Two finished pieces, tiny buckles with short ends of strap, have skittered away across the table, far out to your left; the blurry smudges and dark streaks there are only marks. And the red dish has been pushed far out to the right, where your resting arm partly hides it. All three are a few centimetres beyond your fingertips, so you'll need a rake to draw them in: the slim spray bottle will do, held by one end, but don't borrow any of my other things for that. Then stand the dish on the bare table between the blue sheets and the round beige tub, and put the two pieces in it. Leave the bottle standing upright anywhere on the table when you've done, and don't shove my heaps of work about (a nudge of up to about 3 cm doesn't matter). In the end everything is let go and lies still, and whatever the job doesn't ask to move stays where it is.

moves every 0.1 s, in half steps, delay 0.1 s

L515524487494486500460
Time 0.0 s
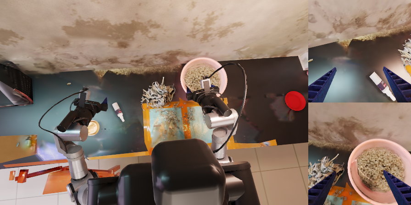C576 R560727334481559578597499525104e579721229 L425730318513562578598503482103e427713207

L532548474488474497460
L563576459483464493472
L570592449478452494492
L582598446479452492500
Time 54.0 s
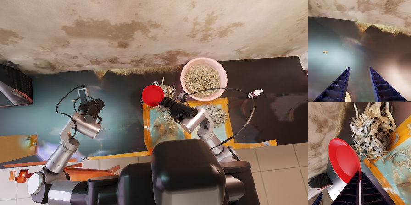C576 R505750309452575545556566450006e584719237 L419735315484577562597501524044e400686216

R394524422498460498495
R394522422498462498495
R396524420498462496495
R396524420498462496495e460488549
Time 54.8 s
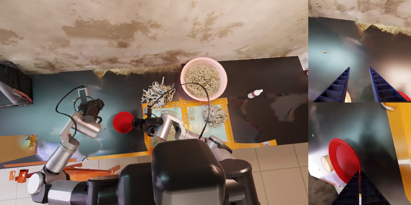C576 R467768280441579517576561478006e571717247 L419735315484577562597501524044e400686216

R487548491e503494516
R491534491e508490525
R494518500
R494512498
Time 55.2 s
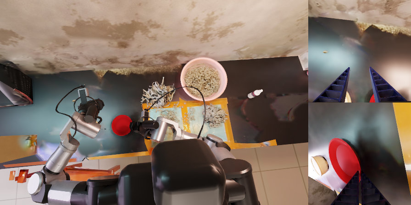C576 R466776279441579517576561478006e570717248 L419735315484577562597501524044e400686216

R494504500
Re505494512
Re505494514
hold
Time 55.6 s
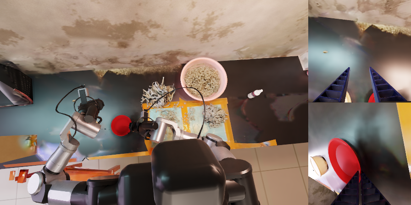C576 R465776279441579517576561478006e569716249 L419735315484577562597501524044e400686216

hold
hold
R502498500500500500514 L475516508502500500500
R502498500500500500511 L453534514
R502496500502500500510 L418558518502498500500
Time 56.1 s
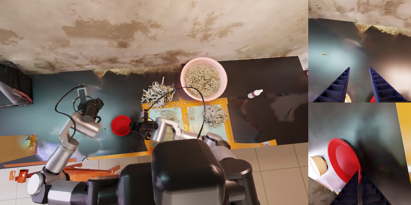C576 R465776279441579517576561478016e571716251 L415738317485576563597501523044e400686215

R502494498e510490523 L402568525
R519474493500498500508e530488526 L388574522502498500500
R533452492502496500507 L386572521504500502500
R554428500502502502500 L383572511504498502500
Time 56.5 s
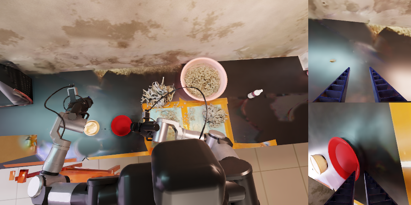C576 R469772277441579517576561479024e576714253 L395752322485574566598500521044e400687214

R572416507502506502500 L381566507504498500500
R583426538504512504500 L397574504
R583442563506516504500 L413580503502498502500e521528544
R590454577506520502500 L450572502e525532538
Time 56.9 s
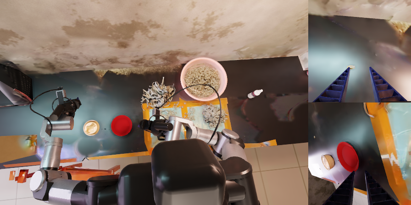C576 R486758284442578523574562474024e590711254 L375767324486572568598500520044e402689219

R586454577504520504500 L468556500
R588454579506520504500 L482534503
R590452579506518502500e557476484 L488526501
R589454575506518502500e550478482 L492512501
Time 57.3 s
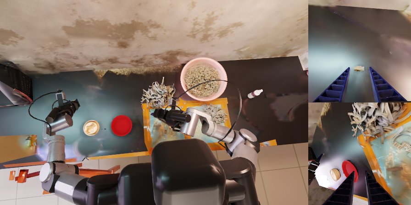C576 R504750299444576532569564467024e604705253 L371776324485572568598500521044e406693224

R587458575506520502500
R568466559506514502500
R551472544504510502500
R534482529502508502500
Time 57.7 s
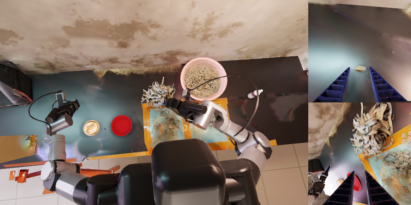C576 R519743311447575540564566461024e612700251 L370776325485572568598500521044e406694225

R526488524502506500500
R511494511
R506496506
R500496502
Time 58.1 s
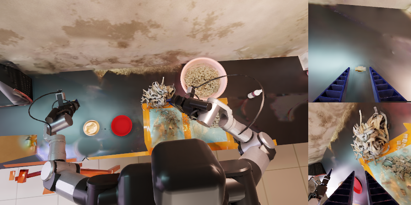C576 R522742314448575541563566460024e614698251 L370776325485572568598500521044e406694225

R500496502
R502498504
R502498504
R500496502
R500496502
R500496502
R500496502
R500496502
R500496502
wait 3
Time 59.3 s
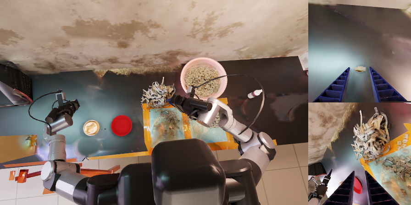C576 R522741314448574542563567460024e614698251 L370776325485572568598500521044e406694225

hold
L502504502
L502508502
L504512502
L502510502
L502508502
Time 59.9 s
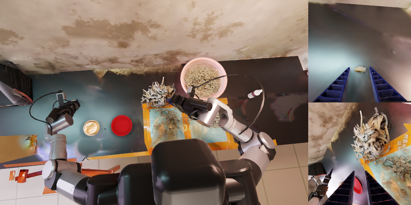C576 R522741314448574542563567460024e614698251 L371778325485572568598500521044e407694226

L502506498
L502506494
L502508494
L501510492
